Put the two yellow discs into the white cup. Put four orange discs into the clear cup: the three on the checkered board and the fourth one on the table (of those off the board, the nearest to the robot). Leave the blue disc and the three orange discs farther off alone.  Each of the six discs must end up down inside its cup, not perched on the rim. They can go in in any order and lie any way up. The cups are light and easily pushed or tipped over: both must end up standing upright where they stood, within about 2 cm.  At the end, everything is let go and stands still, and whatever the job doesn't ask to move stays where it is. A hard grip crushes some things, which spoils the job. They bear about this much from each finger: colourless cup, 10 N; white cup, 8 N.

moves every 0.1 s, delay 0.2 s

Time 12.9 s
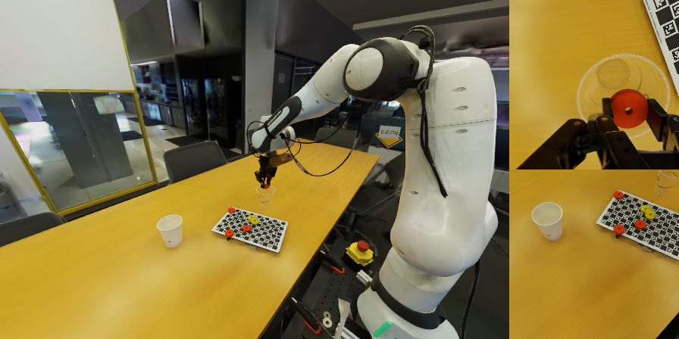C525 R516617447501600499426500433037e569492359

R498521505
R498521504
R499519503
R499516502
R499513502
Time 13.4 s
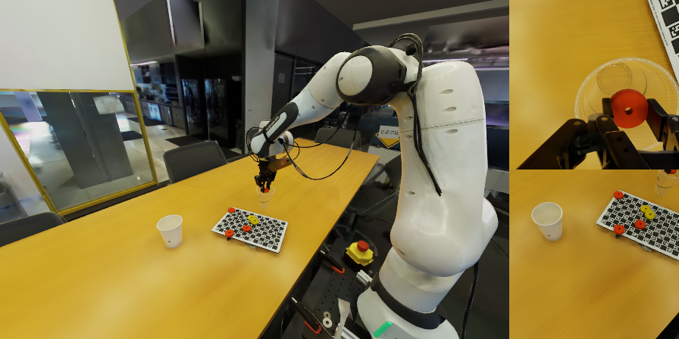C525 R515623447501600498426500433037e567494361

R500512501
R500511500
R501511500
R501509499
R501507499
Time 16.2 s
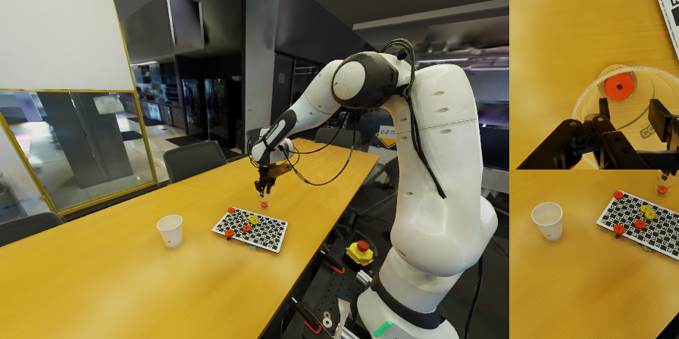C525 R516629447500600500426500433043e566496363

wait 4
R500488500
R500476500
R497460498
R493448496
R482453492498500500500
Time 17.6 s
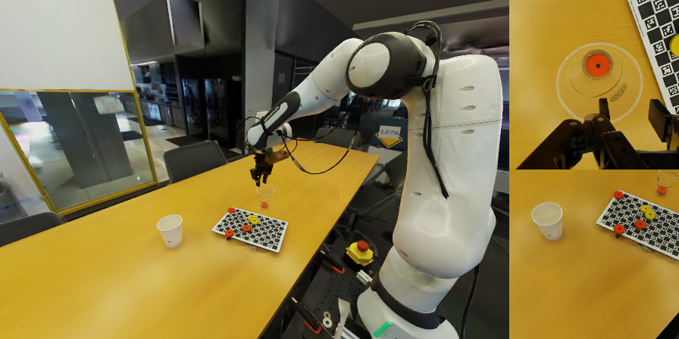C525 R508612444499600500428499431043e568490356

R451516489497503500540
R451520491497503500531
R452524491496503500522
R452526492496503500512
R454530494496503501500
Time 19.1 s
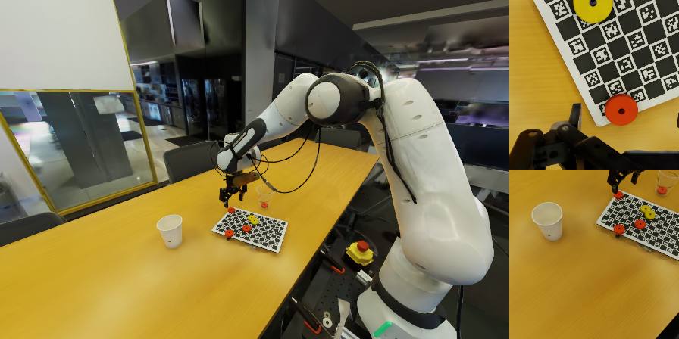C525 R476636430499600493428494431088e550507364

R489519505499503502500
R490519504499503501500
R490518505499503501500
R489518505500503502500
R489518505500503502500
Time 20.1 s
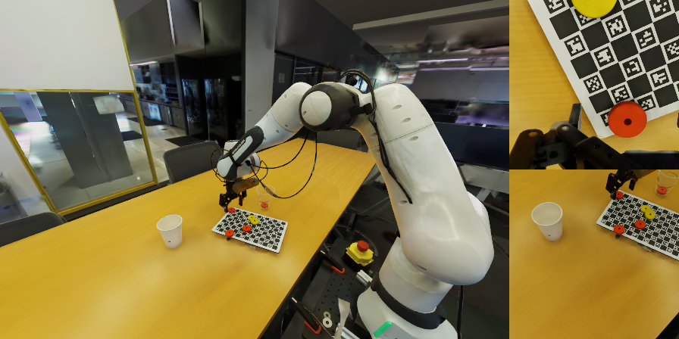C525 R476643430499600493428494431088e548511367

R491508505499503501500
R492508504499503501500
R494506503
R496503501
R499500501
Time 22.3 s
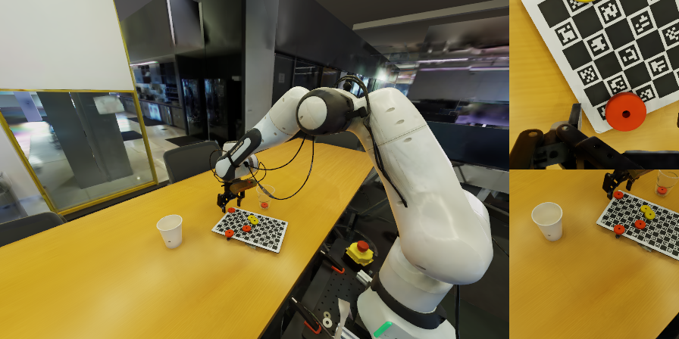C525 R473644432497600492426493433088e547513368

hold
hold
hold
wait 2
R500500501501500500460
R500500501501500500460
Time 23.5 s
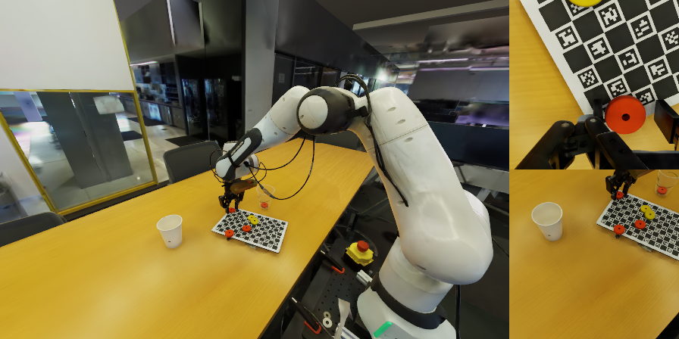C525 R474644431498600492426493433042e547513368

R499501501501500500463
R499501501501500500463
R499500500500500500463
R500500500
hold
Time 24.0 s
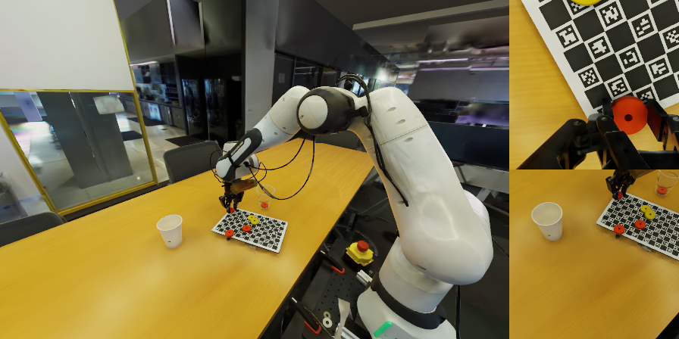C525 R473644431497600492426493433037e548512368

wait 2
R500488500
R500476500
R505460502
R512448502500500499490
R528443506
R542442509501500499490
R547454509
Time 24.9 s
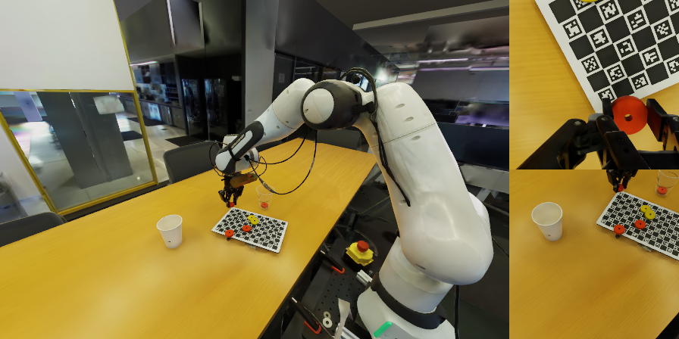C525 R474633434497600494426494433037e551507365

R547465508500500499490
R543475505500499498490
R539481504
R537484505500499498490
R537484507
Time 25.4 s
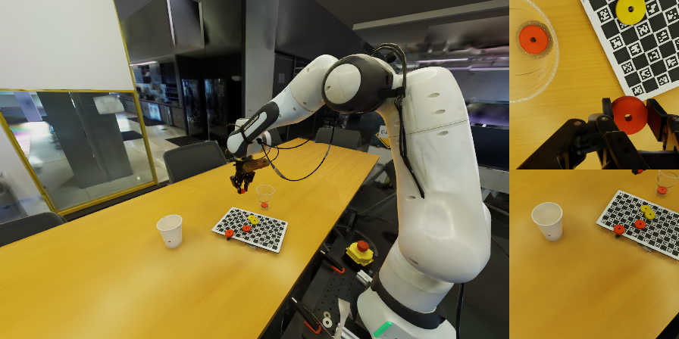C525 R488619439498600497426496433037e559498361

R538485508501499498490
R539485509
R538487509502499498490
R537489509
R534494509
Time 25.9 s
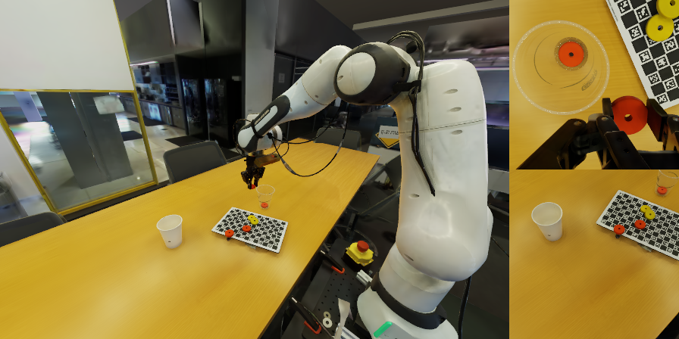C525 R500615443498600498425498434037e564493358

R531498510
R525505512
R520510514
R514515512
R509519511
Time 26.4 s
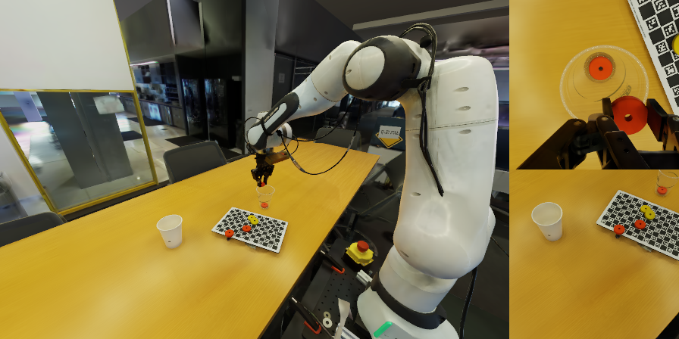C525 R512613446500600499425499434037e568491357

R505525508
R502528506
R501528505
R500525505
R500521505
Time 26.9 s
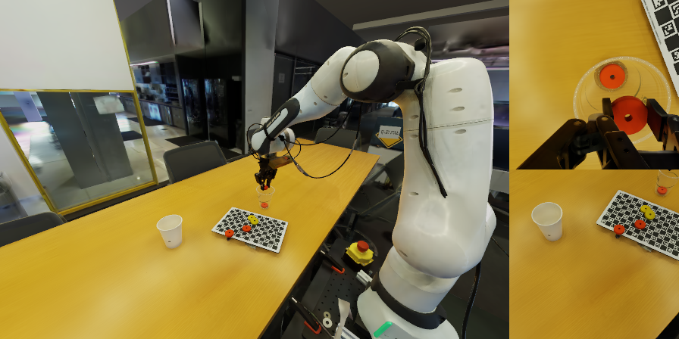C525 R515621446500600499425499434037e568492359

R500517506
R500515506
R500514506
R500514506
R500514506
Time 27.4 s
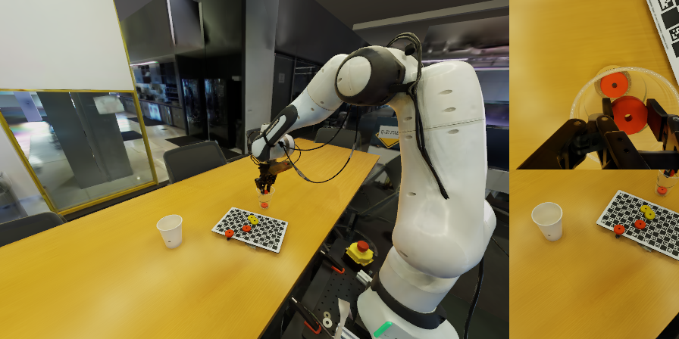C525 R516626446500600499425499434037e567494361

R499511506
R499508506
R499506507
R499505507
R499505507
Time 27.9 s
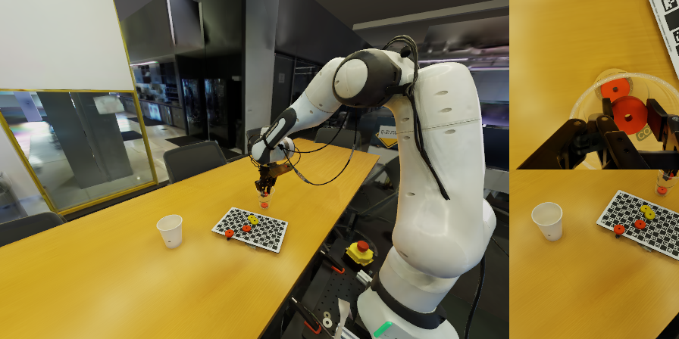C525 R516628445500600499425499434037e566495362

R499505507
R499504506
R498503505
R497501504
R496500503
R497499502
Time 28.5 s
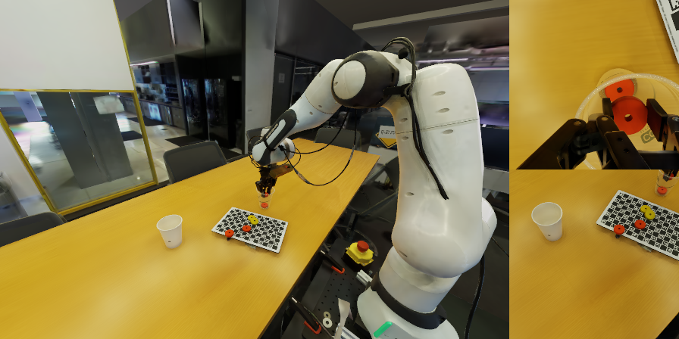C525 R516630447500600500426500433037e566496363

hold
hold
hold
R501500498
R501500498
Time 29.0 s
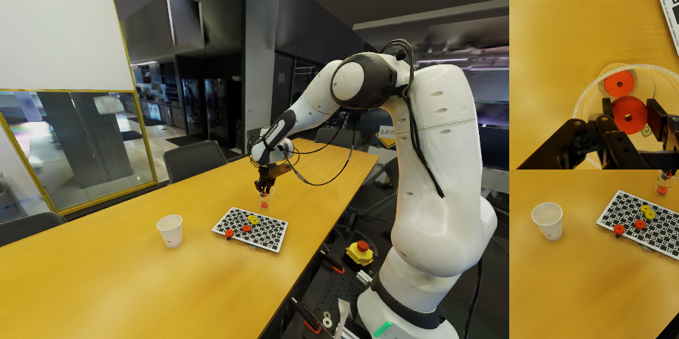C525 R516629447500600500426500433037e566496363

R501500498
R501500498
R501500498
R501500498
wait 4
R500499499500500500514
R500499500500500500506
R500499500500500500506
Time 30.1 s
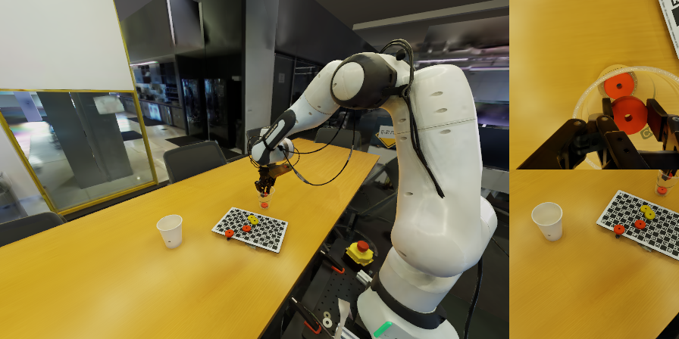C525 R516630447500600500426500433037e566496363

hold
hold
hold
hold
hold
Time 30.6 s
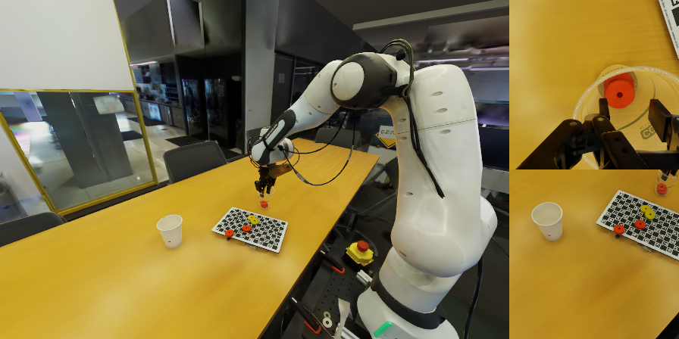C525 R516630447500600500426500433043e566496363

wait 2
R500487500
R500475500
R499459496500502500500
R497447491500504500500
R492454479499507501500
R488464469499510501500
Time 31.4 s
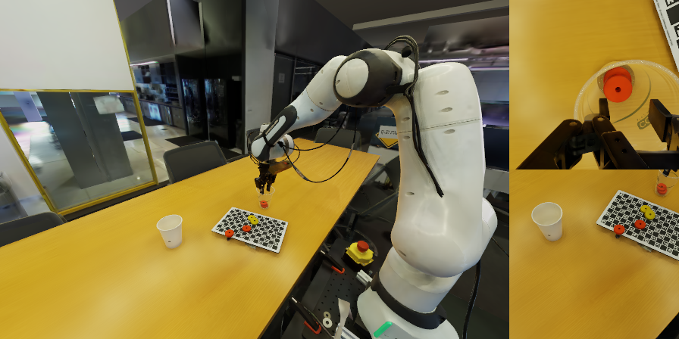C525 R515622447500600499425499434043e567494360

R484482459499511500500
R483496453498512500500
R483505450498512500515
R484509451498512501515
R485511454499512502511
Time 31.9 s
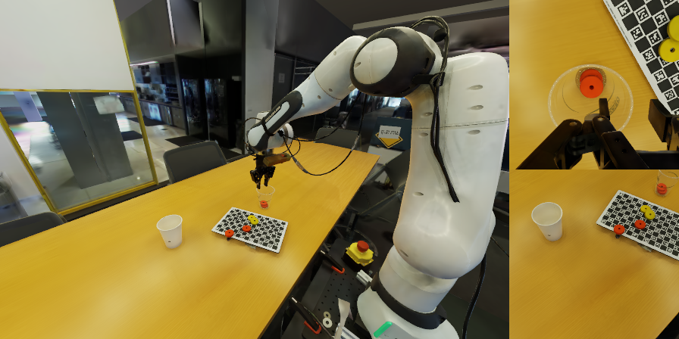C525 R510613438500600498418499442044e569489353

R484511456499512502500
R483512457499513503500
R482513457499513503500
R481514457500513503500
R482516457500513503500
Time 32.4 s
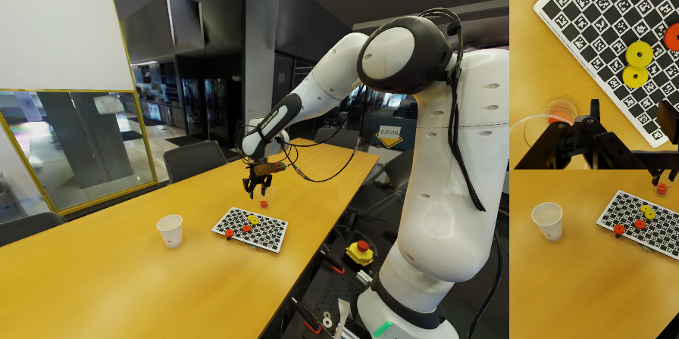C525 R503618421501600494411499455057e568487349

R482518458499513504500
R483520460499513504500
R486522465499512503500
R488523471500510503500
R489522477500508503500
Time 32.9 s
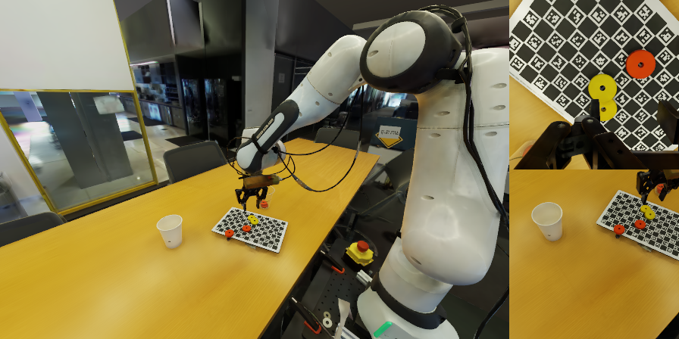C525 R498624408500600493406498466057e566487347

R491523484500506503500
R493522490500504503500
R494520494500503502500
R495518496500503502500
R494516496500503502500
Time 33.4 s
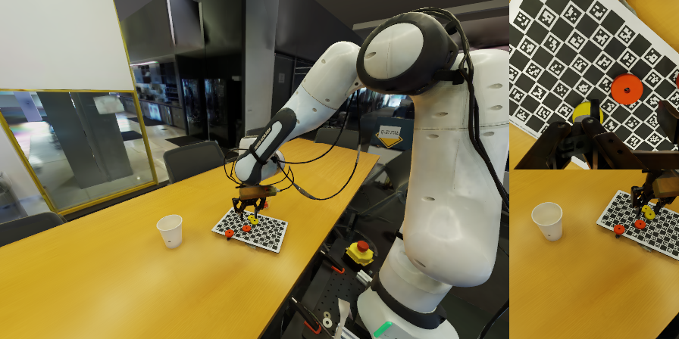C525 R495631401499600492404497472057e563488347

R494515497500502503500
R494515497501502503500
R494514496501502503500
R495512496500502502500
R495509496
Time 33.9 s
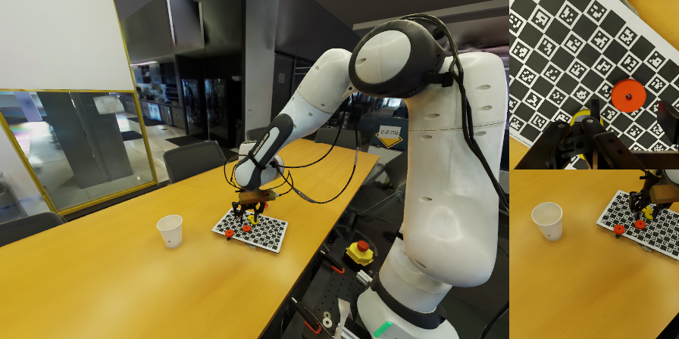C525 R495635400499600492404497473057e561489348

R495506497500502502500
R495504498501502502500
R494504499501502502500
R495504499501502502500
R496504499
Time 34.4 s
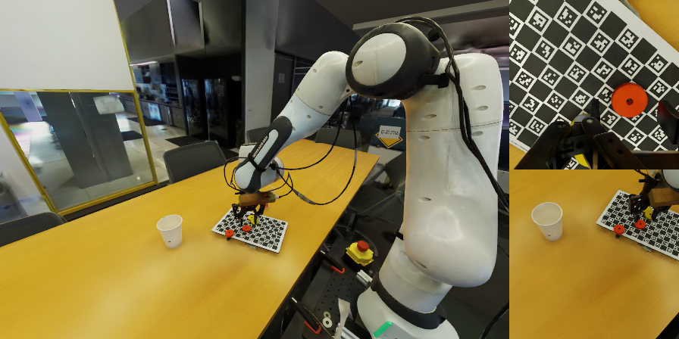C525 R495636400499600492404497473057e561490349

R499503500
R501502501
R502501501
R502500501
hold
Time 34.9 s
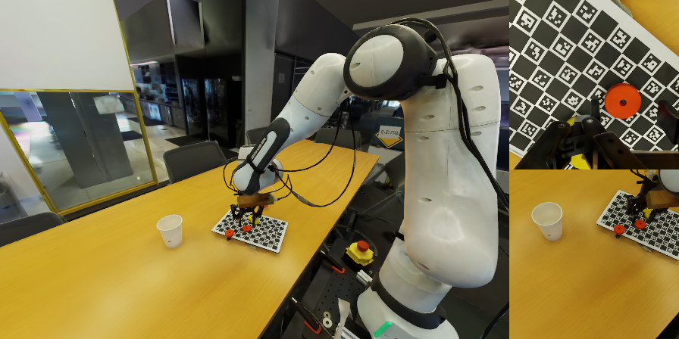C525 R493637399497600493403496474057e560491349

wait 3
R500503499
R500506499
R500509499
R499512499
R499513500
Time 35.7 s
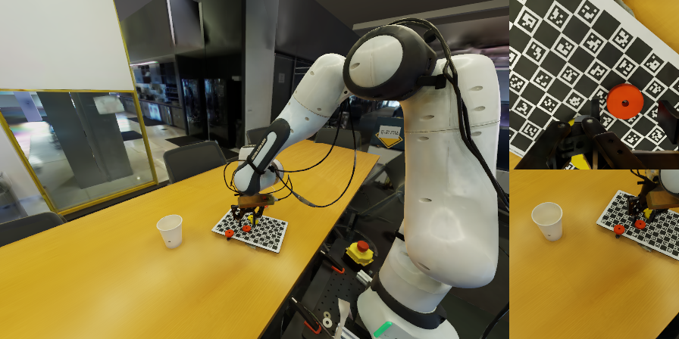C525 R494638399497600493403496475057e559491349

R499513500
R499511500
R498507501
R498504501
R498502501
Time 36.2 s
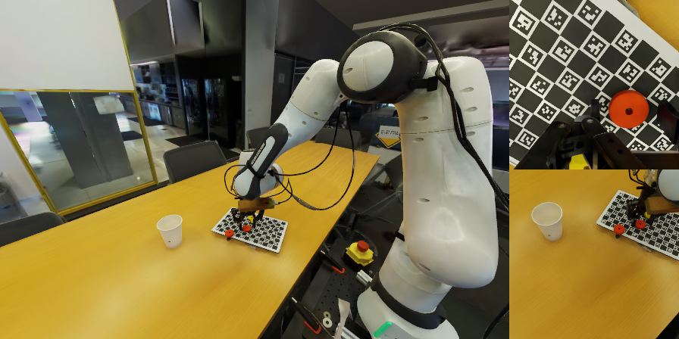C525 R494642399498600493403496475057e558492351

R498501501
R498501501
R498501501
R498501501
R498501501
R498501501
R498501501
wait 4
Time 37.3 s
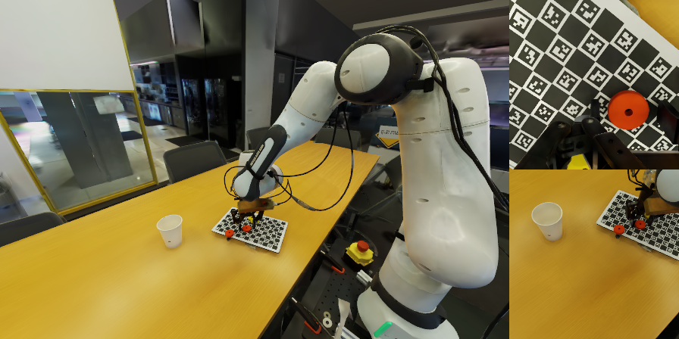C525 R493643399498600493403496475057e557493351

hold
R500499500499500500460
R500499500499500500460
R501499500500500500460
R501500499500499500460
R501500499500499500463
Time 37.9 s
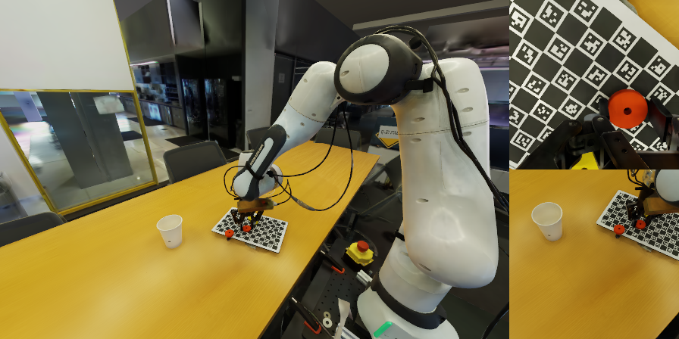C525 R493643399497600493403496475040e557493351

R501500499500499500463
R501500499500500500463
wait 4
R501488499
R501476499
R505460506
R508446512
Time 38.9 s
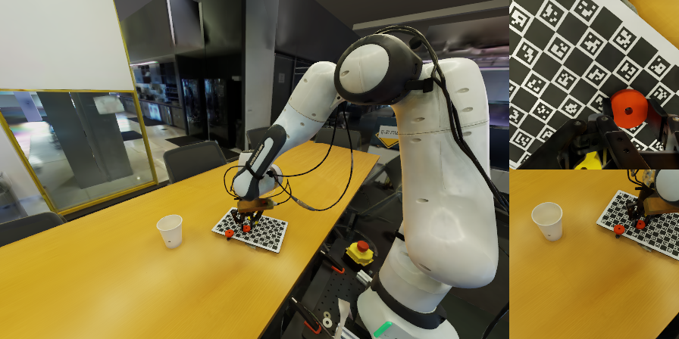C525 R493642399497600493403495474037e558492351

R513445522501499499490
R518450529
R522460535502498499490
R523468537502498498490
R523474539502498498490
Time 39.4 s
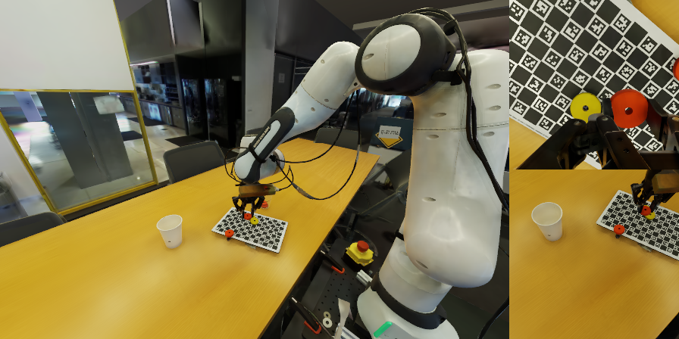C525 R495626406496600494404495474037e564488347

R523476540502498498490
R523478542503498498490
R523478542503498497490
R523478542503498497490
R522479542502498497490
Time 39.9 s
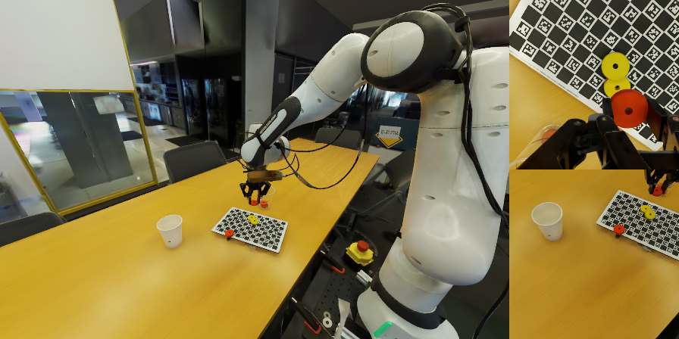C525 R502619420497600496404496473037e568486347

R521481542502498497490
R521484541502497497490
R520489539502497497490
R518494538502498497490
R516500537502498497490
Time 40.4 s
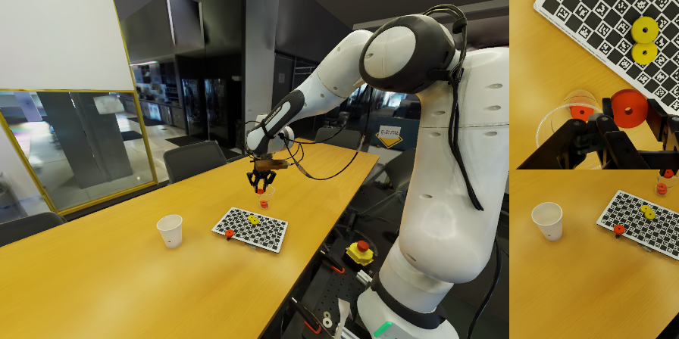C525 R509613432497600498404497471037e570487349

R514504536501499497490
R512509534500499497490
R510513533500499497490
R507517527
R505519522
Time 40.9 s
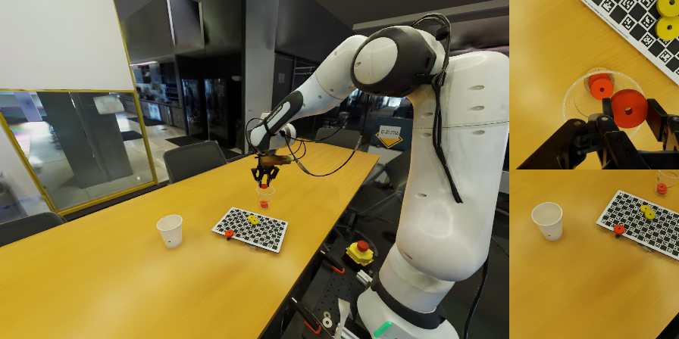C525 R514614443498600499405498470037e569489354

R504523515
R504524511
R503523509
R503520508
R503516507
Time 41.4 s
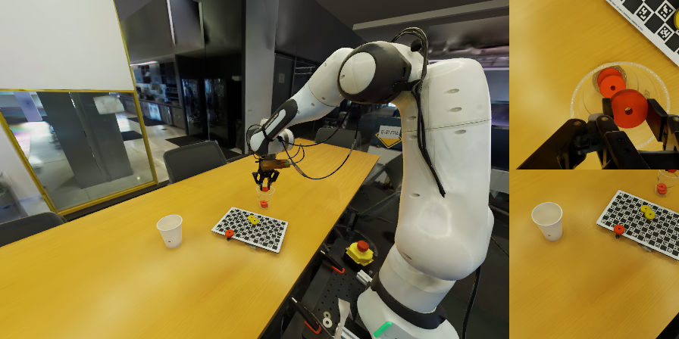C525 R515621446499600498405499470037e566493359

R503513507
R503511506
R503510506
R504510505
R504510505
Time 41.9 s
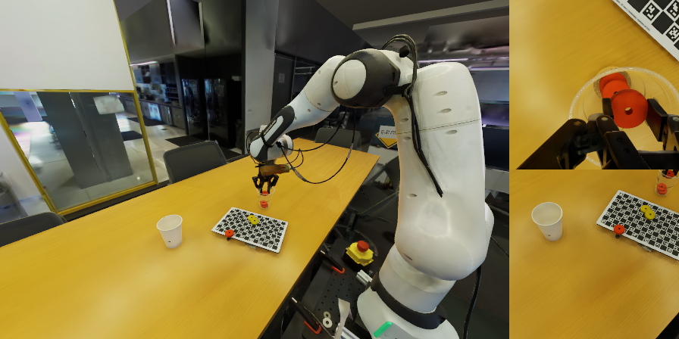C525 R515627446500600498405499470037e565495361

R504508504
R504505504
R503502504
R503501505
R503500505
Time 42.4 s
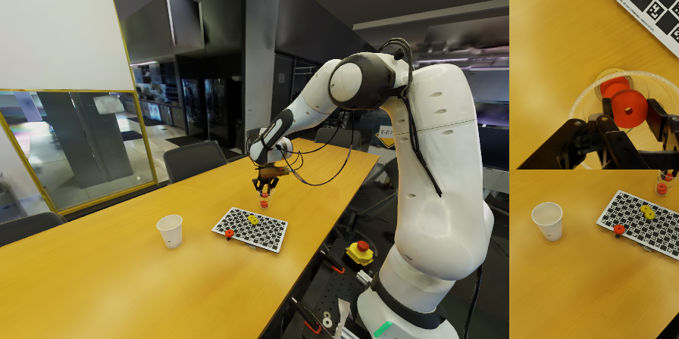C525 R515629446500600498405500470037e564496362

R503500504
R503501502
R502501501
hold
hold
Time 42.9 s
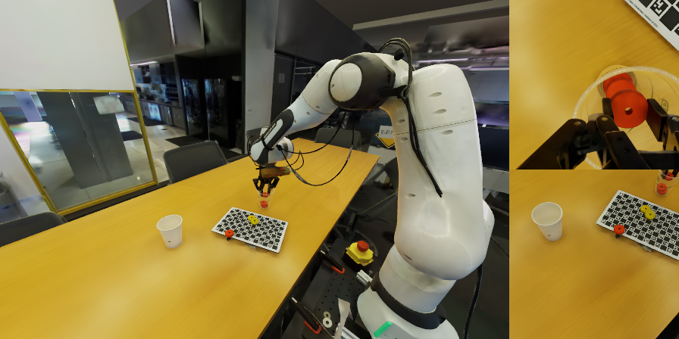C525 R516629447500600499405499470037e564496362

hold
hold
R500499500500500500514
R500499500500500500506
R500499500500500500506
hold
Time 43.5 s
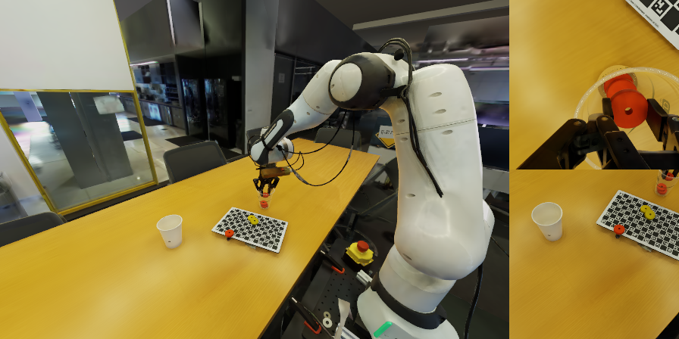C525 R516630447500600499405499470040e564496362

hold
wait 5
R500487500
R500475500
R498459497
R497446492
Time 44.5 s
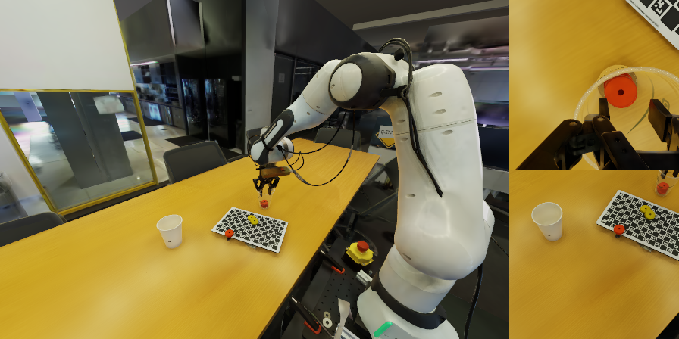C525 R516629447499600500405499470043e565495362

R491450481
R484458470
R477476460497501499500
R475491453497502499500
R476502451497502499540
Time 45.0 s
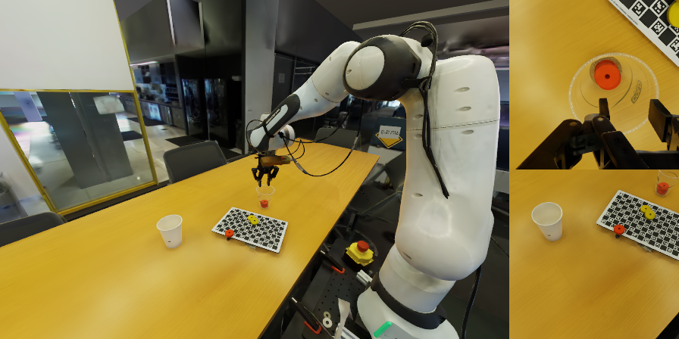C525 R511613444498600500405498468043e568490355

R477507452497502499540
R477510455497502499540
R477511457498503500531
R476512459499503500522
R476513459499503501512
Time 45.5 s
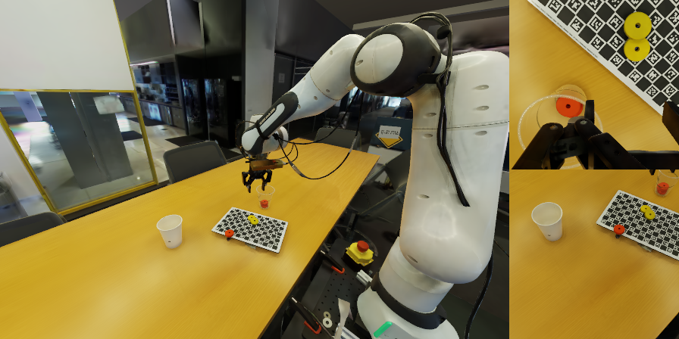C525 R501615429499600496406498467076e566488350

R475514459499503501500
R475514459499503501500
R474515459499503501500
R474516460498503501500
R473518460498503501500
